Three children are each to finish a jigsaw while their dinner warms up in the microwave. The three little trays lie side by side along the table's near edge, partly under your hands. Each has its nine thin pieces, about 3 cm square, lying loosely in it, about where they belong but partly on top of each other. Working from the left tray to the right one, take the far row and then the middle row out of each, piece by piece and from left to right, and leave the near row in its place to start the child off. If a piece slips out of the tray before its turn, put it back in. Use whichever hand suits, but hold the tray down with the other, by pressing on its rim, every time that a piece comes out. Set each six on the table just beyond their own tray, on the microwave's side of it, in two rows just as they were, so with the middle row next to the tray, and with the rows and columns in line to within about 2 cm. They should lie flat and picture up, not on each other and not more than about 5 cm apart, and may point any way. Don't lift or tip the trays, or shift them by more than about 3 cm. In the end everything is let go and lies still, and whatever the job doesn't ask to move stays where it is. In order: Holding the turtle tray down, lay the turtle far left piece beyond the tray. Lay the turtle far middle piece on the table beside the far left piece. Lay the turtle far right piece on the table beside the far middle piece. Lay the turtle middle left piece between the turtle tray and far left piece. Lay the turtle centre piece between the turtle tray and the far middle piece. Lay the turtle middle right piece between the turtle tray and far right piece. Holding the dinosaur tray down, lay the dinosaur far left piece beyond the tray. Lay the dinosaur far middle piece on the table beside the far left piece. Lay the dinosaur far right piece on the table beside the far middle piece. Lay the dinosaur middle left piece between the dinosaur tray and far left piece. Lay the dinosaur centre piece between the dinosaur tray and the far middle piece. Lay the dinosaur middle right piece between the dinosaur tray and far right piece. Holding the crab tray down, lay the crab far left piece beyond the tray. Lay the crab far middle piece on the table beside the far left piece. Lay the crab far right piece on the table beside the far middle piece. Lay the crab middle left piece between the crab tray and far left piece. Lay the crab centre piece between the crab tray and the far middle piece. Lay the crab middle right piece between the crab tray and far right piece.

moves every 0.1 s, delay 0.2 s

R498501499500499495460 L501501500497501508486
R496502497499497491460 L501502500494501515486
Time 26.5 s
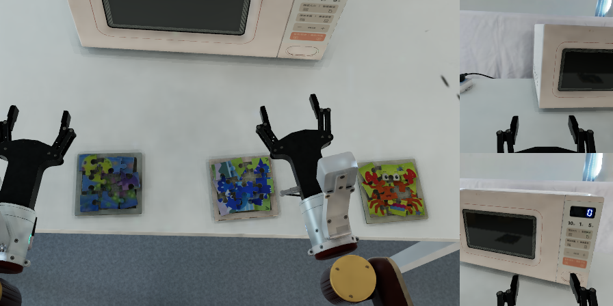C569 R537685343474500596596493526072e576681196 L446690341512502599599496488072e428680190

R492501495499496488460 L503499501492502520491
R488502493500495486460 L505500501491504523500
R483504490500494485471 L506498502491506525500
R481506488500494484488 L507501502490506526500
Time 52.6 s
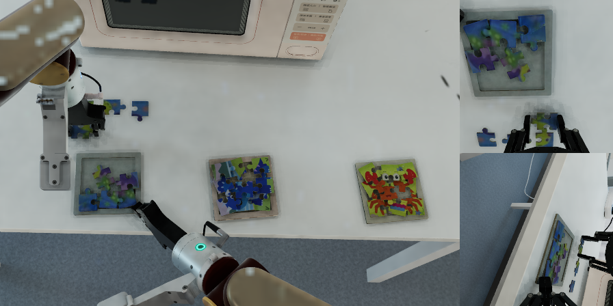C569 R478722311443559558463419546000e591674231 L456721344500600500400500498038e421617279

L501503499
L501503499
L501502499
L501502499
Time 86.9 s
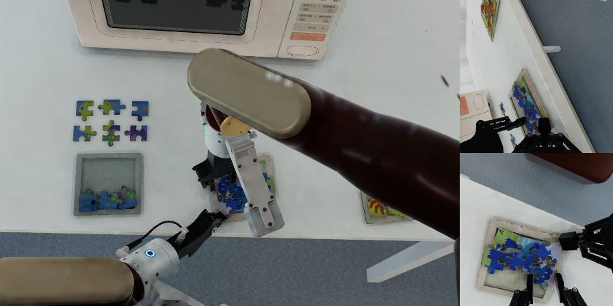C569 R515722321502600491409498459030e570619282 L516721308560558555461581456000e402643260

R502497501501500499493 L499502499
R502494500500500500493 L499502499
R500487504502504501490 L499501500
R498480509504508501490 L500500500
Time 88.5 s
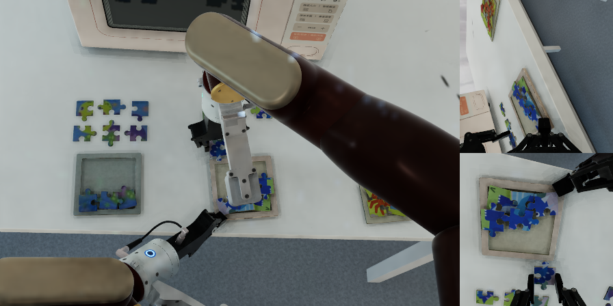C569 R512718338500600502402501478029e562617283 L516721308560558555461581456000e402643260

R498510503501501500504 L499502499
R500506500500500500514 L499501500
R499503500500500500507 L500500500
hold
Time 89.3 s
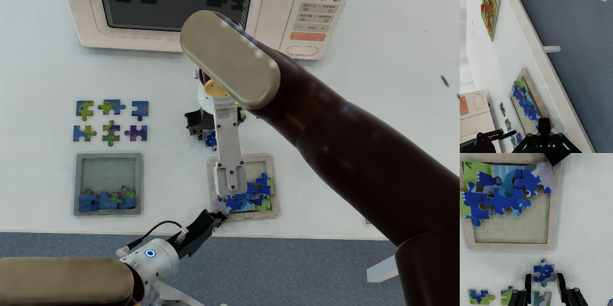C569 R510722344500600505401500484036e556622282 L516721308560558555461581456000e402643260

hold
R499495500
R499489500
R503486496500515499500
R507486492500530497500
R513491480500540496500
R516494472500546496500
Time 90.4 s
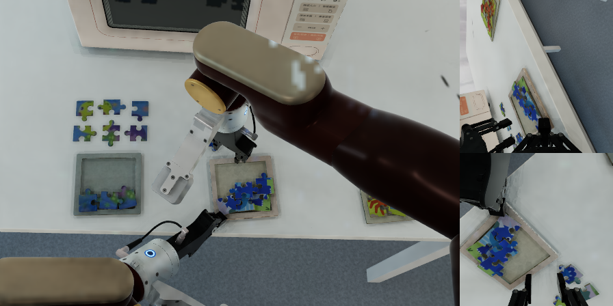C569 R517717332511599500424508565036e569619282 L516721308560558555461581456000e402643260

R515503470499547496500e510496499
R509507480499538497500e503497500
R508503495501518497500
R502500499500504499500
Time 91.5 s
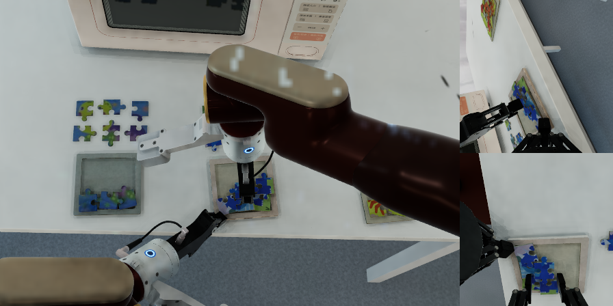C569 R524719319515598488498512599036e576619282 L516721308560558555461581456000e402643260

R500507499e495495501 L499502499
R500504500e494491502 L499502499
R502501502 L499502499
R502502502500500500486 L499502499
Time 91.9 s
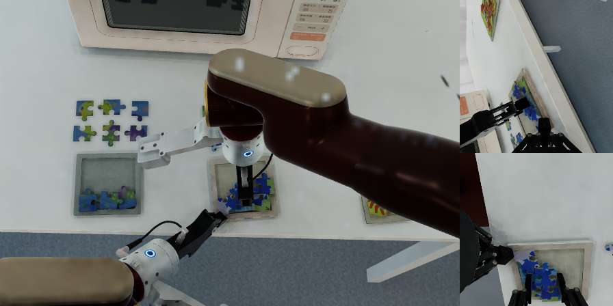C569 R524721318514598488499513599035e575619282 L516721308560558555461581456000e402643260

R501502501500500500486 L499502499
R501501500500500500491 L499502499
R500500500500500500494e496492501 L499502499
R500497500500500500494e496488501 L499502499
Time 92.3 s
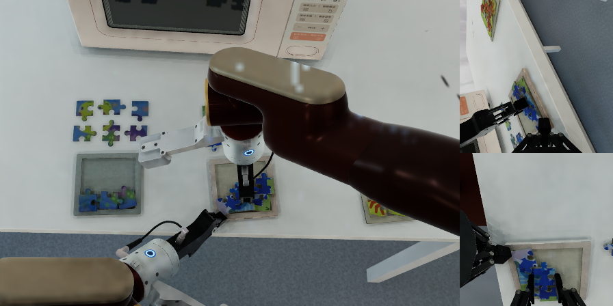C569 R524721319514598488498512599028e574617282 L516721308560558555461581456000e402643260

R501494500500499499494 L499502499
R499486505502499502504 L499501500
R497481508503499504500 L500500500
R498486507502500503500
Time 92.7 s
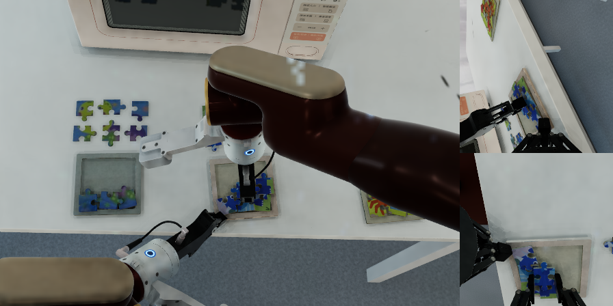C569 R525720319514598488498512599028e573614282 L516721308560558555461581456000e402643260

R498494503
R498499500
R498499499
hold
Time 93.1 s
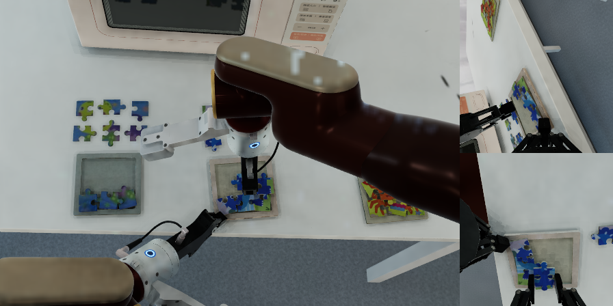C569 R525716321512599491497510599028e576612282 L516721308560558555461581456000e402643260

hold
hold
hold
hold
R498501512501500502500 L499501500
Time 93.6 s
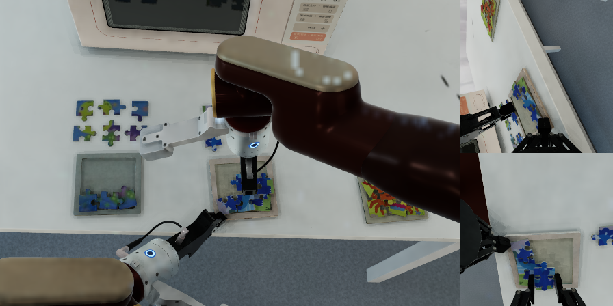C569 R524716321512599490497510599028e576612282 L516721308560558555461581456000e402643260

R497501524503499504500 L499502499
R497504541504500505500 L499502499
R495506550504500505500 L499502499
R497511544504500505500 L499502499
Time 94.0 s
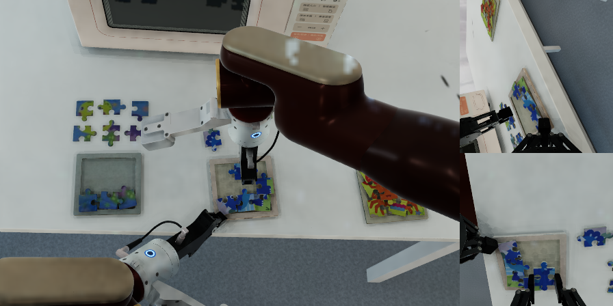C569 R523716328508599493495507600028e574613282 L516721308560558555461581456000e402643260

R498514533504500504500 L499502499
R501514516 L499502499
R501511504 L499502499
R501506500500501500514 L499501500
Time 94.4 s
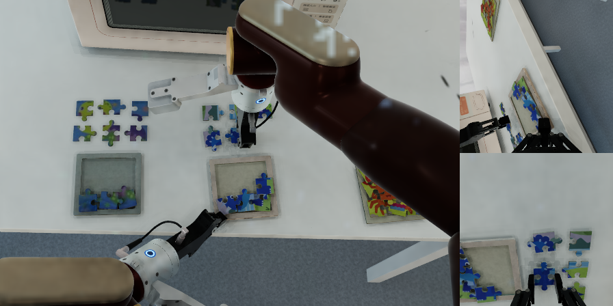C569 R522720344502600499494501600028e568618283 L516721308560558555461581456000e402643260

R500503500500501500508 L500500500
hold
hold
hold
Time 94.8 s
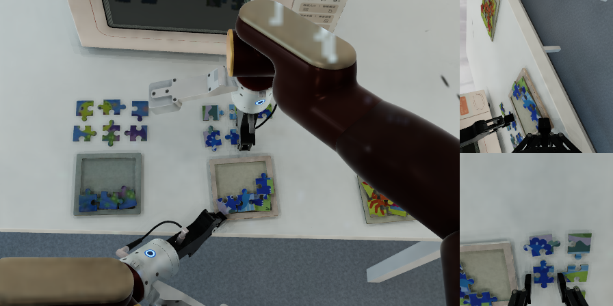C569 R522722344502600500494501600036e567620282 L516721308560558555461581456000e402643260

hold
R501495500
R501490500
R502487496499486501500
R504487491498472502500
R512491482499462501500
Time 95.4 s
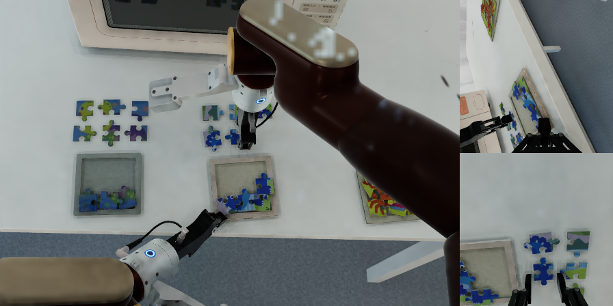C569 R522720344501600499490501600036e568618282 L516721308560558555461581456000e402643260

R515495475499456501500
R517498468498452502500
R518498467498450502500
R518498469498452501500
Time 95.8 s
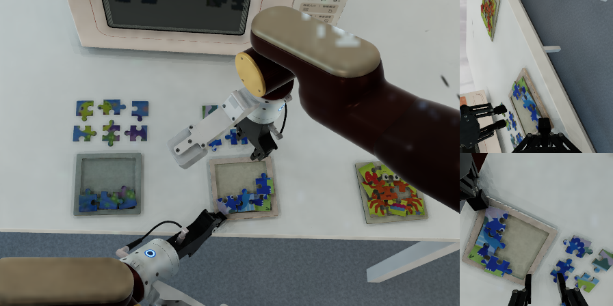C569 R526717335499600498436501577036e577611282 L516721308560558555461581456000e402643260

R516498471498454501500
R512502478498461501500
R509506485498467501500
R504505492499483501500
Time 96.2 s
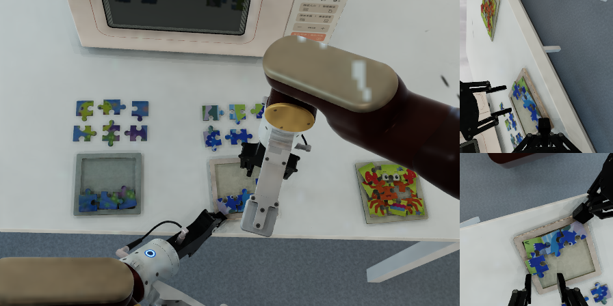C569 R532717322499600494401500517036e585606280 L516721308560558555461581456000e402643260

R502502496499497500500
R501500499
R502500499
R502501500
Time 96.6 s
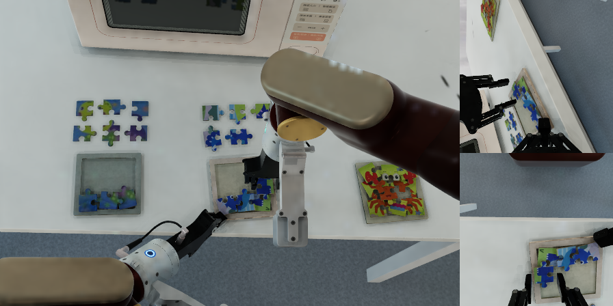C569 R533718320499600493400499496036e585606280 L516721308560558555461581456000e402643260

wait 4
R500501501500499501500 L499501500
R498503501 L499502499
R498505501 L499502499
R498505500 L499502499
R498505500 L499502499
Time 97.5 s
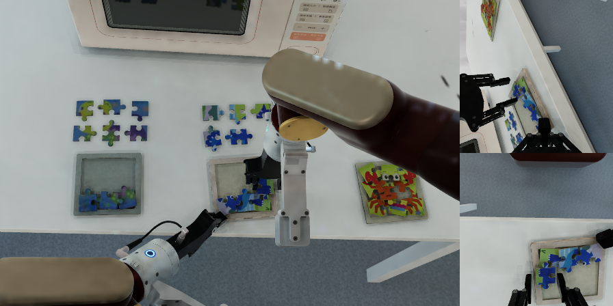C569 R533719320499600493400499495036e585606280 L516721308560558555461581456000e402643260

R498506500 L499502499
R499504500 L499502499
R499502500 L499502499
R499501501501500501486 L499502499
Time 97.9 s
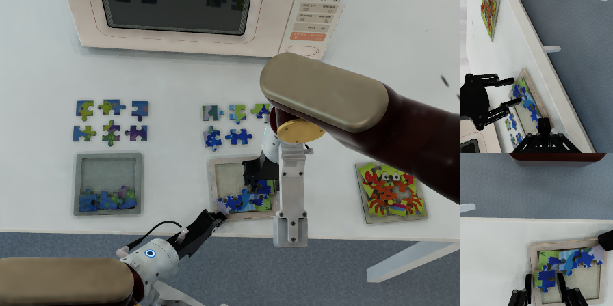C569 R533721320499600493400499495036e585608280 L516721308560558555461581456000e402643260

R499501501501499501486 L499502499
R498500499500499501491 L499502499
R497499498499500501494 L499502499
R498496499499500501494 L499502499
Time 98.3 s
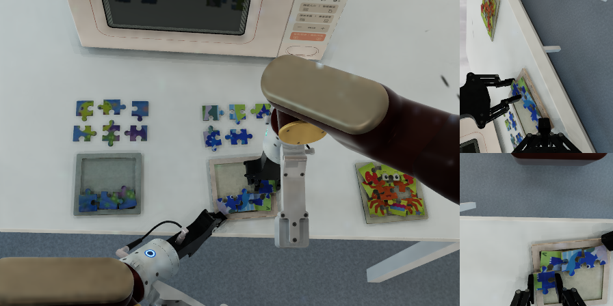C569 R534722320499600494400499495029e585608280 L516721308560558555461581456000e402643260

R498493499500500501494 L499502499
R498486504501500500504 L499501500
R501481510503500499500 L500500500
R501486509
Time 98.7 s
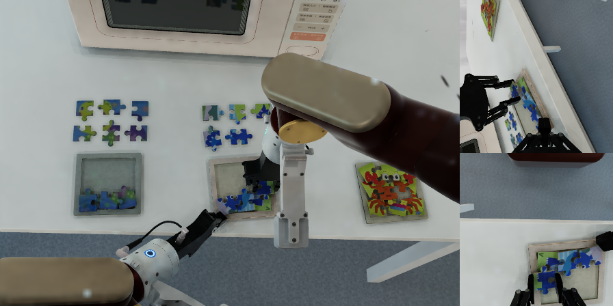C569 R533720319498600493400498495029e585607280 L516721308560558555461581456000e402643260

R501494504
R502499501
R503499501
R503499502
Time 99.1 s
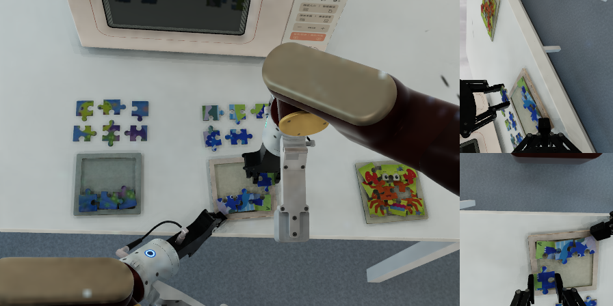C569 R532716321498600495400498495029e586604279 L516721308560558555461581456000e402643260

R502500502
hold
hold
hold
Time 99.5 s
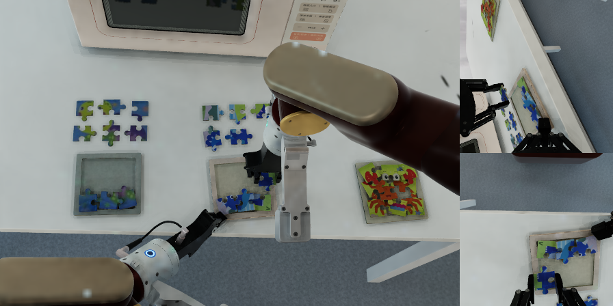C569 R533716322499600495400498495029e585605279 L516721308560558555461581456000e402643260

R500500511 L499501500
R500501522502501499500 L499502499
R499504537504503499500 L499502499
R499507544503503500500 L499502499
R499511539503503500500 L499502499
R499514530503503499500 L499502499
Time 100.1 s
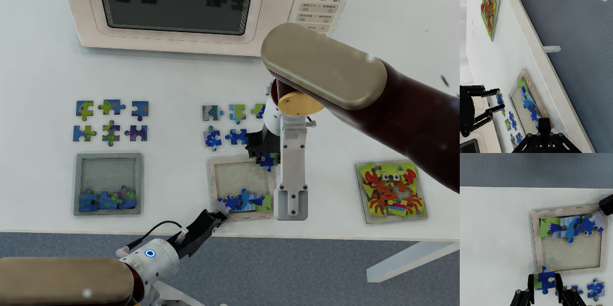C569 R534717333500600498400500496028e580607281 L516721308560558555461581456000e402643260

R498513514 L499502499
R499511503 L499502499
R500507499500500501514 L499501500
R499504499500500501506 L500500500
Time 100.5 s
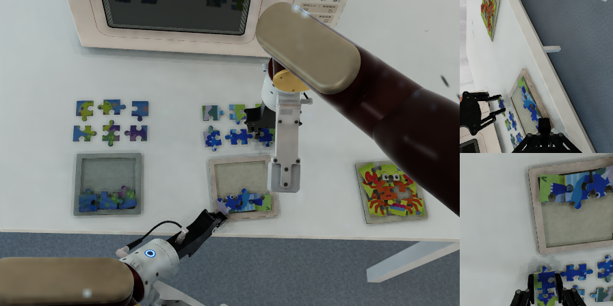C569 R534721343501600502400501499028e572614282 L516721308560558555461581456000e402643260

R499502499
R499502498
hold
hold
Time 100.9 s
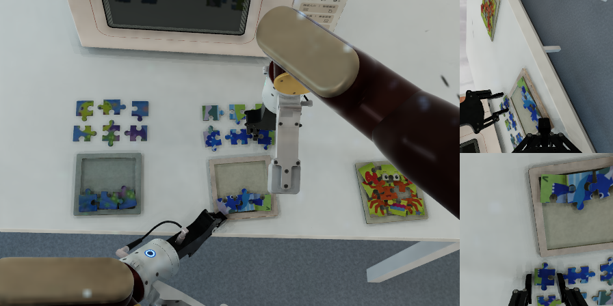C569 R534722343501600502400501500035e572614282 L516721308560558555461581456000e402643260

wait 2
R500496500 L500496500
R500491500 L500492500
R508484501500500500524 L506486500500501500500
R515480500500499500524 L514480503501502499500
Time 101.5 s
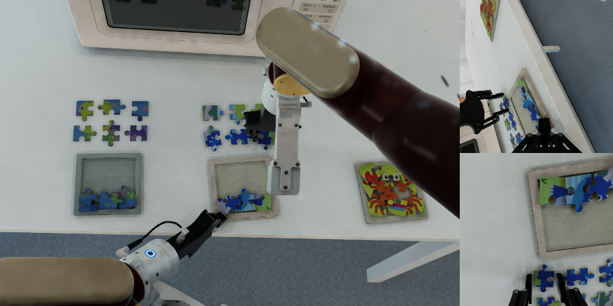C569 R534722343501600501400501500034e573614282 L516721308560559554461580455000e402643260

R529482500500499500515 L530477504502504498500
R540486499 L541478505502504498500
R552490498 L551482505502504499500
R556492497 L557484505503504499500
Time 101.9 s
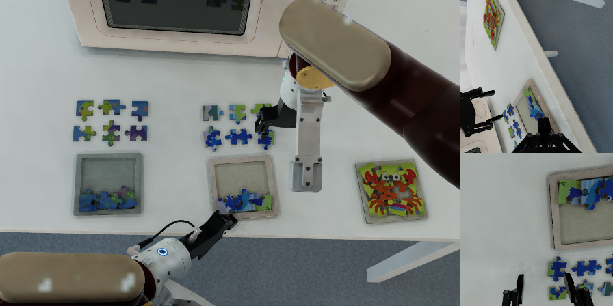C569 R543716342500600501400500498057e581609281 L523718306561561551458579455000e406642263

R559494496500499500500 L562485504503504498500
R558496496 L562488505502504498500
R552497496 L561491504502504499500
R546498496 L559492504502504499500e548511506
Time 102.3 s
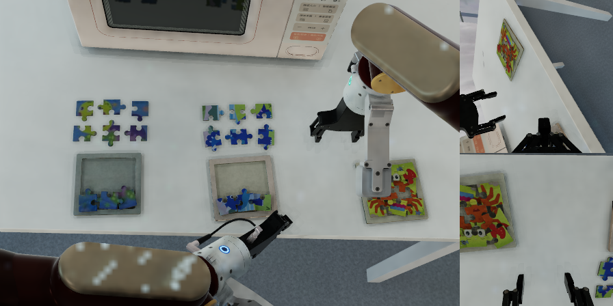C569 R566713339501600501400501497057e595605276 L545715305564561548456579458000e423646270

R533498498 L552492503501504498500e541510502
R522498499500500500500 L545493503501503498500
R510498500 L532493505
R503498501 L523493503501502499500
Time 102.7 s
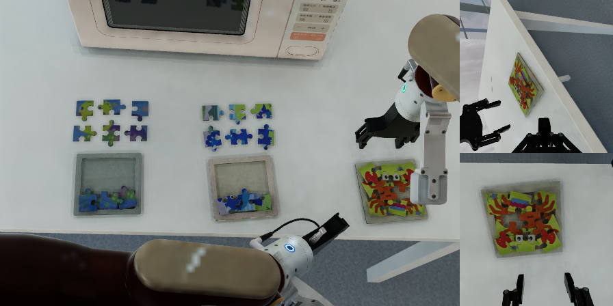C569 R583713337501600501400501497057e604605271 L567714304567560544453580461000e441649272

R499498502 L512494503
R499498502 L506492504
R499498501 L503492504
L503491503
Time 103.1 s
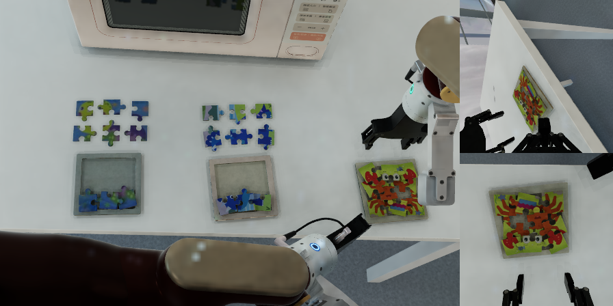C569 R584713337501600501400501497057e605605270 L574715303567561542452579462000e448649272

L503491503
L503492504
L503494503
L502496501
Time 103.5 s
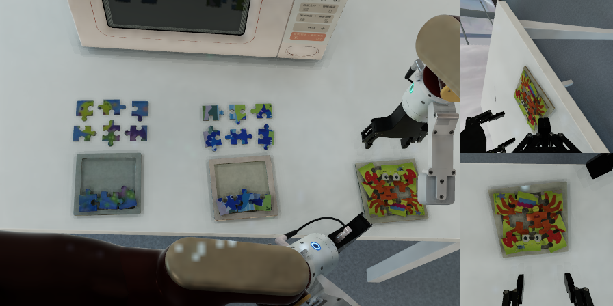C569 R584713337501600501400501497057e605605270 L574714304568560542453580462000e448649272

L501497501
hold
hold
hold
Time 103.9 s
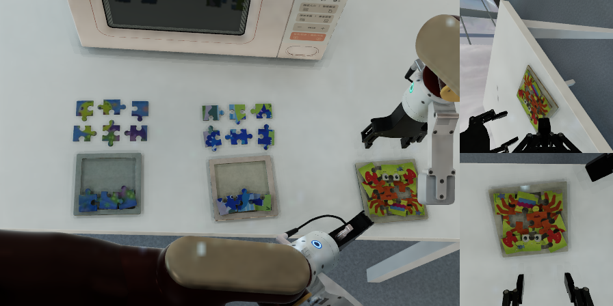C569 R584712337501600501400501497057e605605270 L575713304568560543453580463000e448649273

hold
R496507490498487498479 L506507501
R492513479495475497479 L512514503
R486517471492471498486 L514520502
R486517471492471498500 L513521503
